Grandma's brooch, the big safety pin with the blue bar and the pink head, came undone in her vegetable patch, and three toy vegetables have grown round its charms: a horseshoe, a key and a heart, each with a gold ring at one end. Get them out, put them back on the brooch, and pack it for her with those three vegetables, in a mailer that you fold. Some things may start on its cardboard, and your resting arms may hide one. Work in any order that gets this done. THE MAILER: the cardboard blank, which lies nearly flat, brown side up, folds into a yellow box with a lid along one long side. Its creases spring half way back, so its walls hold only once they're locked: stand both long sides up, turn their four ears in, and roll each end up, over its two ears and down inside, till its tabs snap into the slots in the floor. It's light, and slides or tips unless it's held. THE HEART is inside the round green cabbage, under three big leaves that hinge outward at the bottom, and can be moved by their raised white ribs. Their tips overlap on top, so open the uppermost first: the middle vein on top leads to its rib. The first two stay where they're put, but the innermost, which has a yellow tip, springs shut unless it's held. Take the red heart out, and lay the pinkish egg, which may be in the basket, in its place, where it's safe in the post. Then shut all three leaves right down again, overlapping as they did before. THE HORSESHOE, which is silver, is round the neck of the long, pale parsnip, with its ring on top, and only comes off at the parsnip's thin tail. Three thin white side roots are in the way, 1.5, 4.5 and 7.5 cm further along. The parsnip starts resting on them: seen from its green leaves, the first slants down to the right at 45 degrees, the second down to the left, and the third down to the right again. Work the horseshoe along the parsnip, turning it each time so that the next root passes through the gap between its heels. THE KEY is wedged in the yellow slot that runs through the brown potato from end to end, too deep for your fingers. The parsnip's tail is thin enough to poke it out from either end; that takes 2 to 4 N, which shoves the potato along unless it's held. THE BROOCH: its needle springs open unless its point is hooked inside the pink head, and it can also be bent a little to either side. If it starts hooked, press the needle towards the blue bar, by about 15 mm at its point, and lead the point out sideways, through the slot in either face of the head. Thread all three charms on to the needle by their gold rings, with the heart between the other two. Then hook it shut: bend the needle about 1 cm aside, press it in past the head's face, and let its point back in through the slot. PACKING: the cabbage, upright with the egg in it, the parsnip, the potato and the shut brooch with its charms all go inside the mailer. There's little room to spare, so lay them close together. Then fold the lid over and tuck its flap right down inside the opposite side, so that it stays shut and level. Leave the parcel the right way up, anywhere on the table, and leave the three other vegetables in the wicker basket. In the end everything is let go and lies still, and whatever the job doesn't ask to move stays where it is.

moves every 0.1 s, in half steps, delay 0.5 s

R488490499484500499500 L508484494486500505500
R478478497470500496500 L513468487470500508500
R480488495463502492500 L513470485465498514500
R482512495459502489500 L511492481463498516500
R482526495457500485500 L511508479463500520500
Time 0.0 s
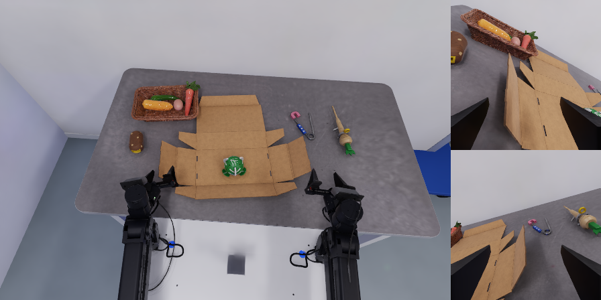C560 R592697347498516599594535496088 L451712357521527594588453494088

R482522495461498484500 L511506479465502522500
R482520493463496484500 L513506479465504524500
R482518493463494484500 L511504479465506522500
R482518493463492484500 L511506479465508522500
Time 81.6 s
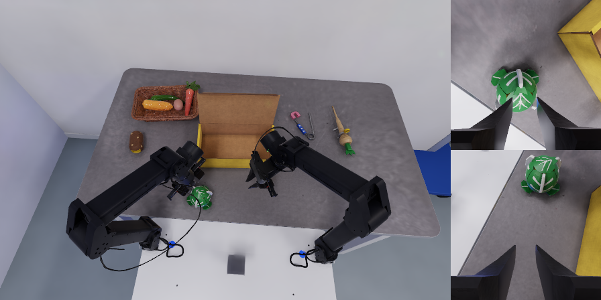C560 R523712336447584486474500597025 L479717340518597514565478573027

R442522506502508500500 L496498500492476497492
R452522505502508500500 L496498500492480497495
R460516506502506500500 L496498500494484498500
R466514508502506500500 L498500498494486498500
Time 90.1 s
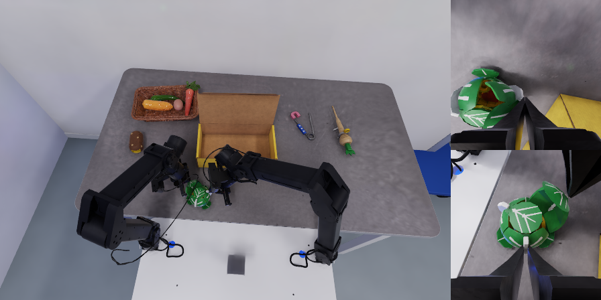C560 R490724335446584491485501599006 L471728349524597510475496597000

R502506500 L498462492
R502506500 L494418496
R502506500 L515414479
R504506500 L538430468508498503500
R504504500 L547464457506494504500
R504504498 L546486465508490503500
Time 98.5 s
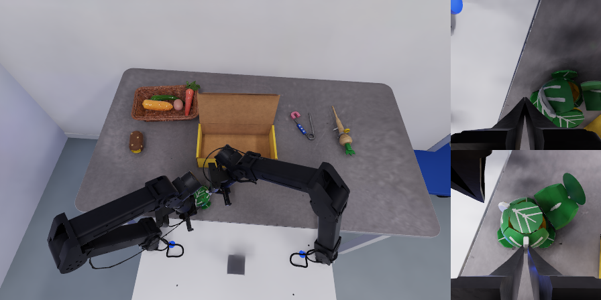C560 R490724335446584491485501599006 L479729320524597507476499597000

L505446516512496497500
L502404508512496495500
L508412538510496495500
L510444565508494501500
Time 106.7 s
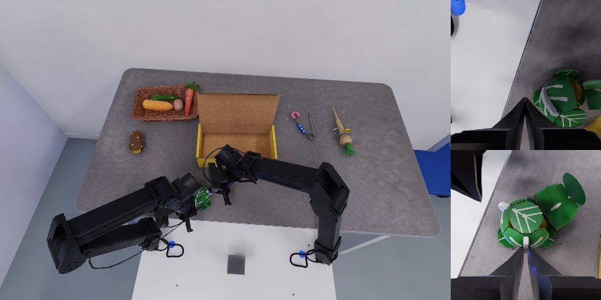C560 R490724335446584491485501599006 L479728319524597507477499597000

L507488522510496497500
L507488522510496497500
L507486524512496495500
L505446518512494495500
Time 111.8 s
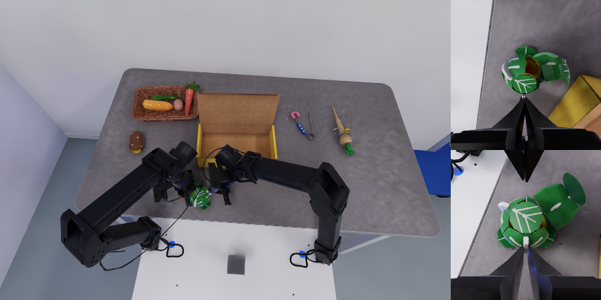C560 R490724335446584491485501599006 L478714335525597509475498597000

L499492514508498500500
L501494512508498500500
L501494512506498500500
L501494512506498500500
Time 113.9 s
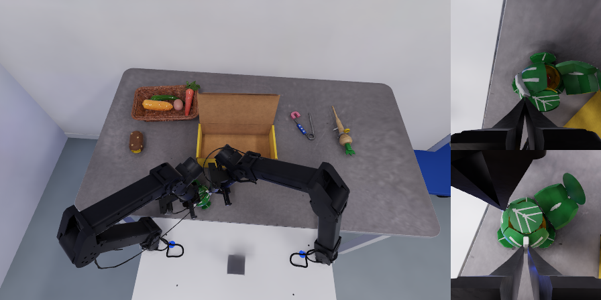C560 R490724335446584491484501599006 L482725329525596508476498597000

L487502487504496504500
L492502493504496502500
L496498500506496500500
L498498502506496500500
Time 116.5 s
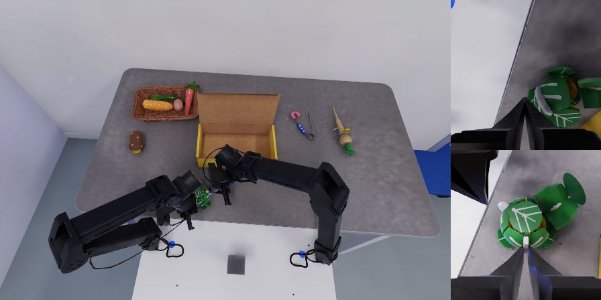C560 R490724335446584491485501599006 L479729321525597509475498597000

L503446556504496504500
L508468560
L516482565506502498500
L519494573
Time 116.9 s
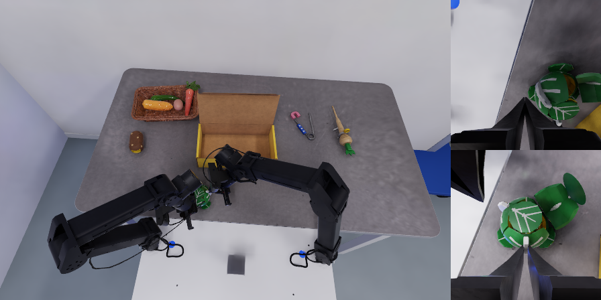C560 R490724335446584491485501599006 L480723321526596509476497597000

L521498581508500498500
L516512557510500497500
L508528530508500498500
L503538516506500500500
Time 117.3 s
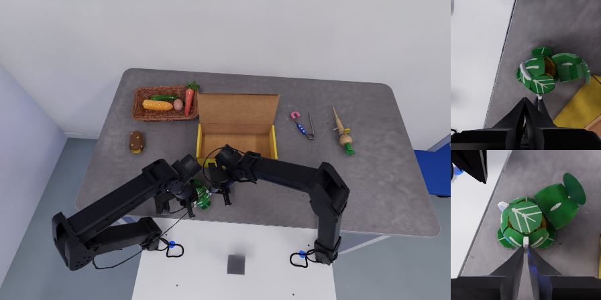C560 R490724335446584491485501599006 L480714328524597510473497596000

L503540516508500500500
L503522518508498498500
L503504518508498498500
L497496488508498498500
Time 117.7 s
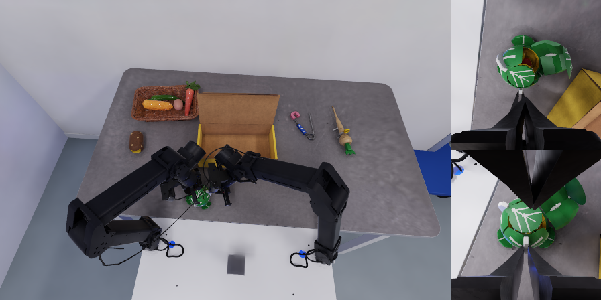C560 R490724335446584491485501599006 L483717337524597509474497596000

L489496455508500498500
L488496461506498500500
L486498461504494500500
L483500451506494500500
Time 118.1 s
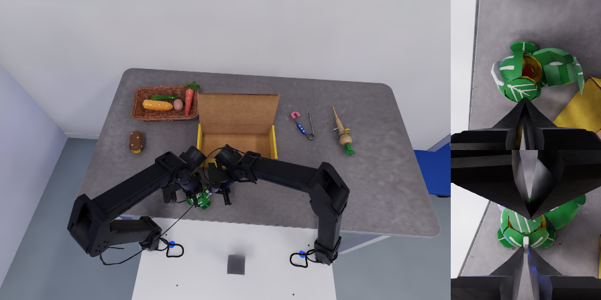C560 R490724335446584491485501599006 L483723337524597509474498597000

L486498461504494500500
L493498488504494502500
L499496508506496500500
L502468534506496500500
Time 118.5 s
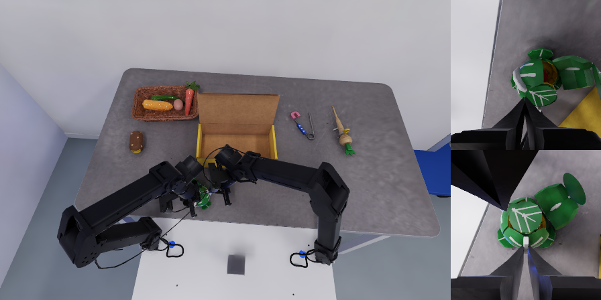C560 R490724335446584491485501599006 L482723329526596509477497597000

L504442558506496500500
L504446560508498500500
L497470544506502500500
L494484534
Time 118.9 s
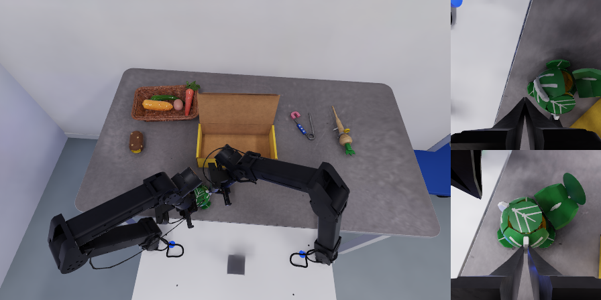C560 R490724335446584491485501599006 L480724321525596509476498597000

L496484530
L498486528506500500500
L498486526506500500500
L498488526506500500500
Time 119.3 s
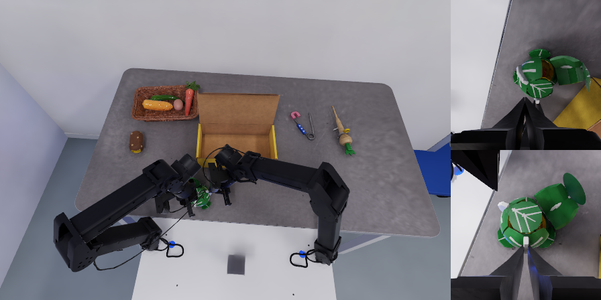C560 R490724335446584491485501599006 L480717329524596510473497596000

L498486526508500500500
L498486526508500500500
L499488522506498500500
L501492516506498500500
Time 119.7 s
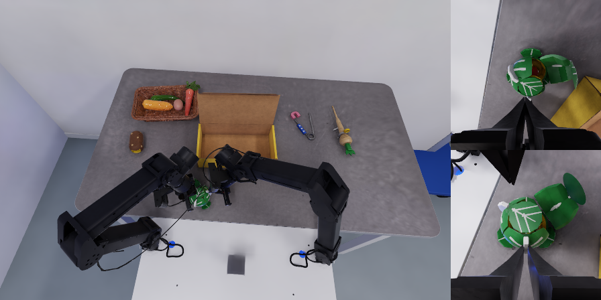C560 R490724335446584491485501599006 L479715332524597509474497597000

L501494512506498500500
L501494512506498500500
L501494512506498500500
L499494512506498500500
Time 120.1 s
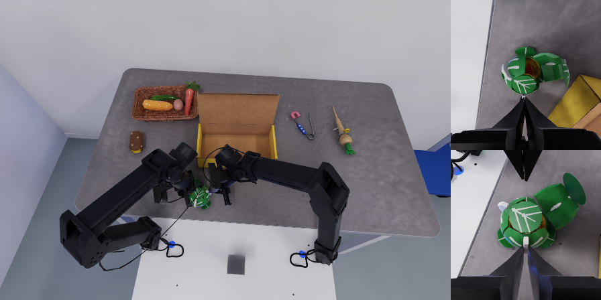C560 R490724335446584491485501599006 L478714335524597509474497597000

L501494512506498500500
L501494512506498500500
L501494512506498500500
L501494512506498500500
L501494512506498500500
L501494512506498500500
L500494508
L498496506
L498498504
L498500504
L498500504
L498498504
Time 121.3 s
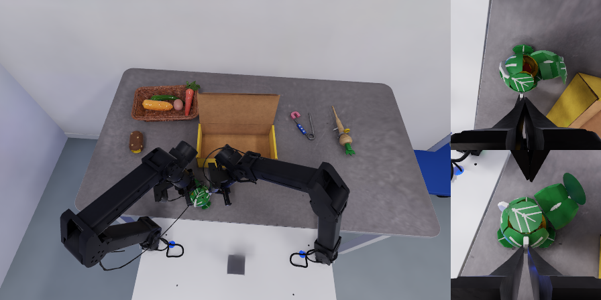C560 R490724335446584491485501599006 L479713336525596510474496597000

L498498504
L498500504
L498500504
L498500504
L498500504
L498500504
L502512494502504500500
L503524486502506500500
L503528482500506500500
L503522486500504500500
L503518490500504500500
L503514492
L503514492500504500500
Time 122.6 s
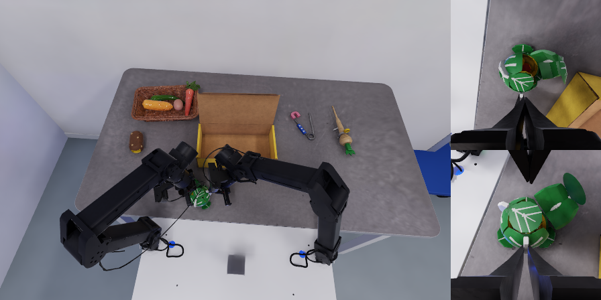C560 R490724335446584491485501599006 L479715335525596511475495597000

L503514492
L501510492
L500506494498502500500
L498506492
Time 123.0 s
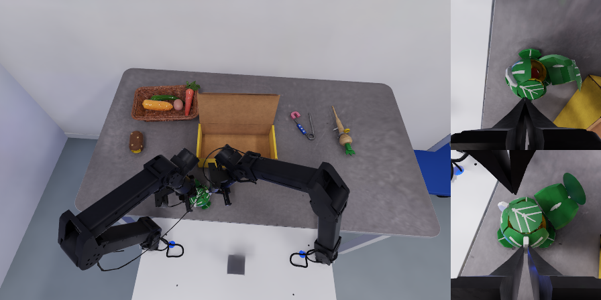C560 R490724335446584491485501599006 L479719332525596510479496598000

L498506494
L498504496
hold
hold
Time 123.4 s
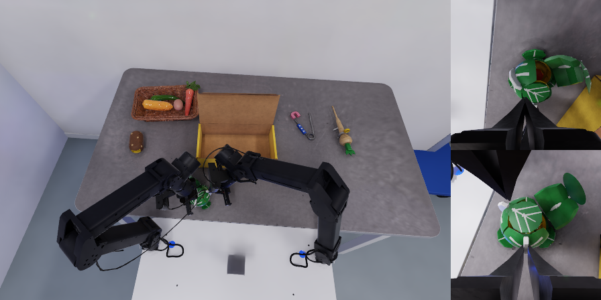C560 R490724335446584491485501599006 L480720331526596509481496598000

L500506496
L502510496498498500500
L502524496
L502538498
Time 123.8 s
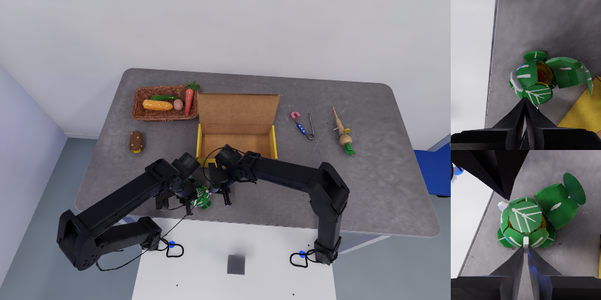C560 R490724335446584491485501599006 L480721330525596509481496598000

L502526500498500500500
L504508500
L499508488
L495506476
L492510466
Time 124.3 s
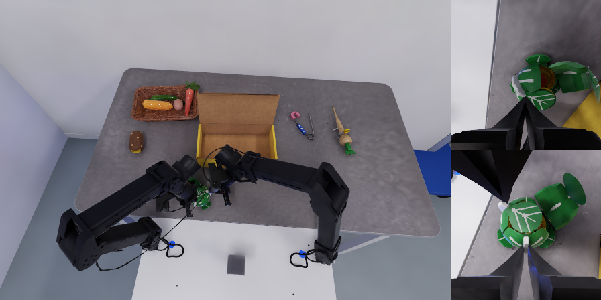C560 R490724335446584491485501599006 L479724329525597508481497598000

L492510462492500500500
L492512464490500501500
L494512470490502501500
L494516472490502503500
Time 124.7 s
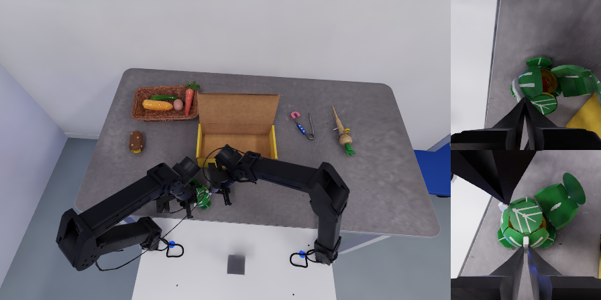C560 R490724335446584491485501599006 L479725329525596509480496598000

L492518468490502503500
L492520466490502503500
L490522465488502503500
L492522472490500503500
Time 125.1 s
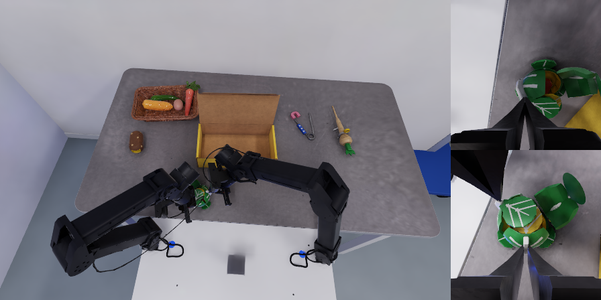C560 R490724335446584491485501599006 L479725326526596511480494598000

L495518482492500502500
L498506504
L499502510
L499502510
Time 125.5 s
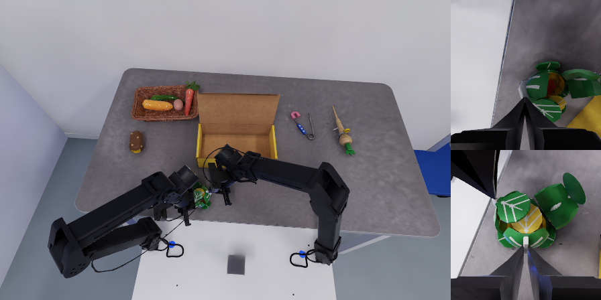C560 R490724335446584491484501599006 L478726324526596511481494598000

L497502508
L497502508
L497502508
L497500508
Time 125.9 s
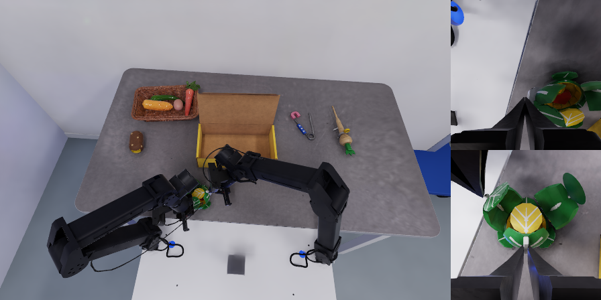C560 R490724335446584491485501599006 L477728319525597504482501598000

L496500506
L496502506
L498502506
L498500506
L496500506
L496500506
L498500506
L496458500
L494416496
L501422520
L507454544
L513476545
L517488553
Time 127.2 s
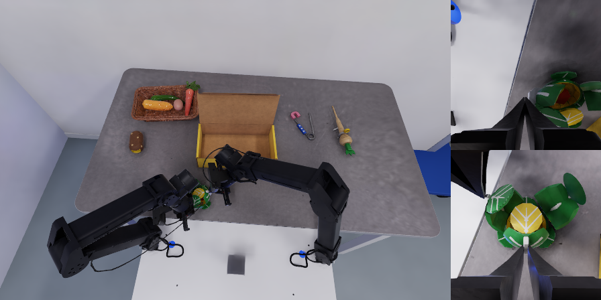C560 R490724335446584491485501599006 L477727320525597505481500598000

L522500563
L524504569
L517516543
L507532516
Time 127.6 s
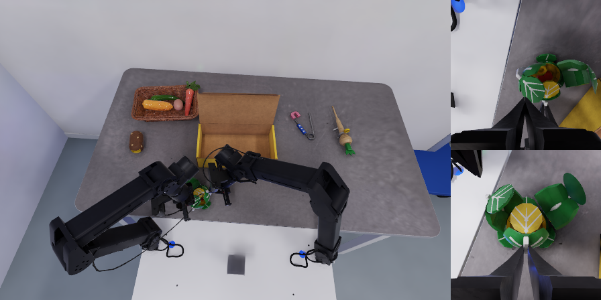C560 R490724335446584491485501599006 L478715325524597507479498598000

L502544502
L502546502
L502526504
L502508506
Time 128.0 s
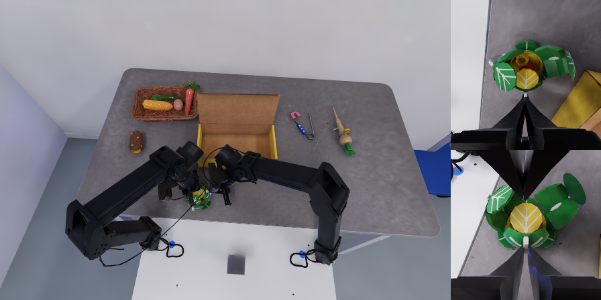C560 R490724335446584491485501599006 L482716336523597506479499598000

L492502474
L483502445
L483502449
L481504447
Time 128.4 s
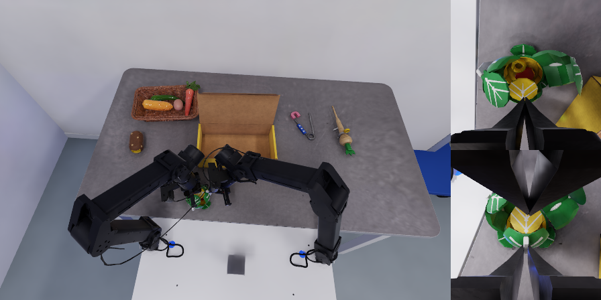C560 R490724335446584491485501599006 L482724337524597506480499598000

L478506437
L479504447
L489504477
L496502496
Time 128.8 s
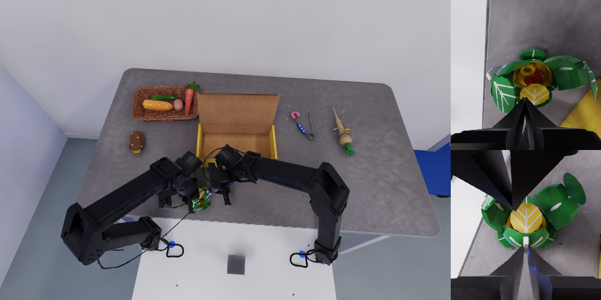C560 R490724335446584491485501599006 L481724331526596507482498598000

L501474520
L507446542
L505452548
L496476532
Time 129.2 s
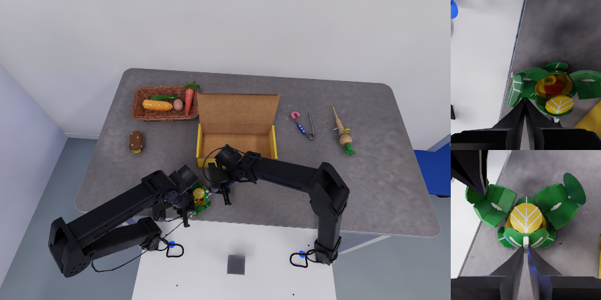C560 R490724335446584491485501599006 L478724322526596506482498598000

L493488522
L497488520
L499490516
L499492514
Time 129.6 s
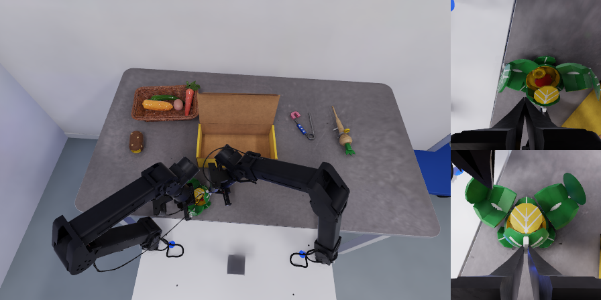C560 R490724335446584491485501599006 L478719327525597508479498598000

L499492514
L499492514
L499492514
L499494508
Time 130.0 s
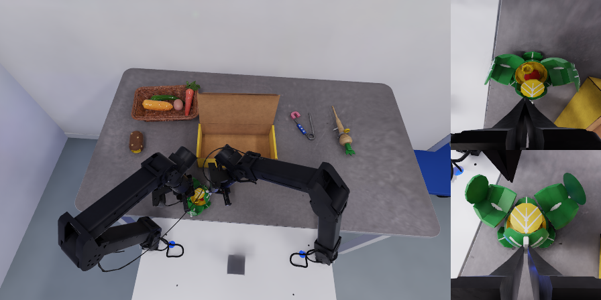C560 R490724335446584491485501599006 L478716332524597507479498598000

L498496502
hold
hold
hold
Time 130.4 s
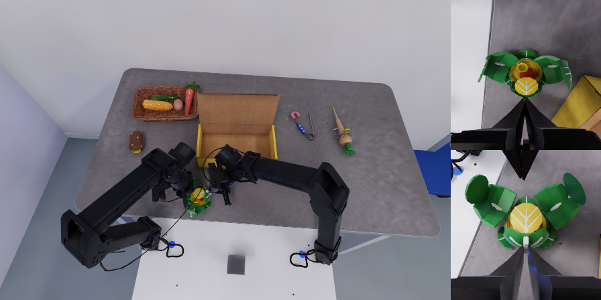C560 R490724335446584491485501599006 L477715334524597507479498598000

hold
R504502500497500514495
R508502501494500528495
R508502501492500537495
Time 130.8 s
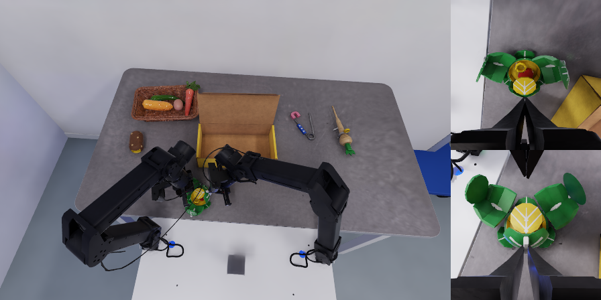C560 R490724335446584491485501599006 L477715335524597506480498598000

R506500500494498538495
R504500500495498540495 L510504501500512506518
R502498500495498540495 L518508503501524514518
R500496500495498540495 L520510505503530518528
R498494500495498542495 L516510505503530520519
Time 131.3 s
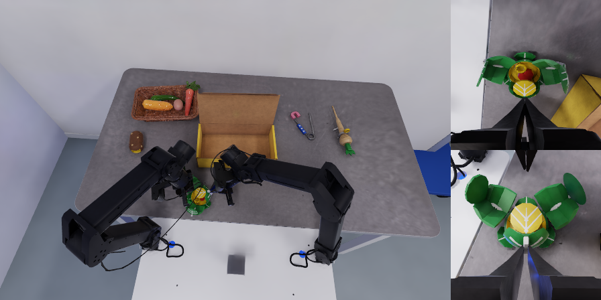C560 R491724335437577489486502599006 L477715335524597506480498598000

R498492498495498540495 L514510505503528518515
R496488500496498534495 L512508505503524516507
R496486500498496530495 L510506503503520514500
R496486500498496536495 L504504502503512510500
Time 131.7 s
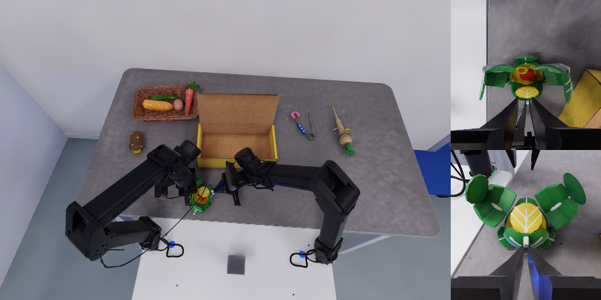C560 R494725336421559486485504599006 L480715335521598504490498599020

R498486500497498542495 L498504500500506506500
R500486500495498544495
R500486500495498542495
R500484500498498528495
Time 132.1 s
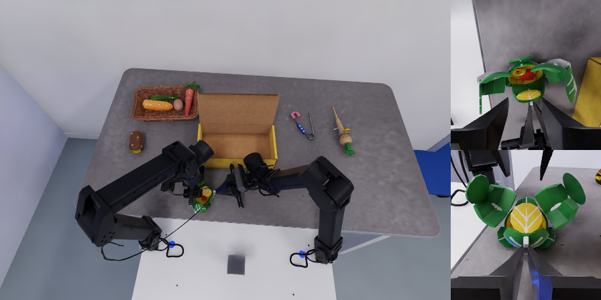C560 R495727336410541484485506599006 L483717336511599502507497600039

R498480500501498514495
R498480500502496506495
R498482498504496506495
R498484498504496506495
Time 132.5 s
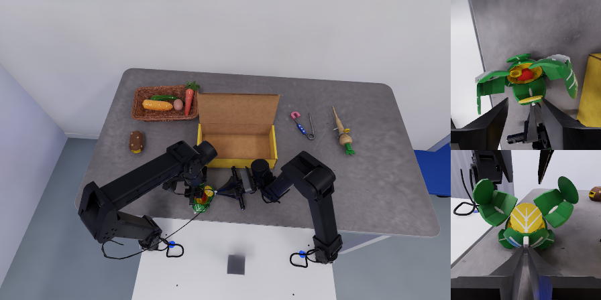C560 R496728336403518483484506599006 L484717336509600502511497599040

R498482498504496506495
R498482498504496506495
R498482498506496506495
R498482498506494506495
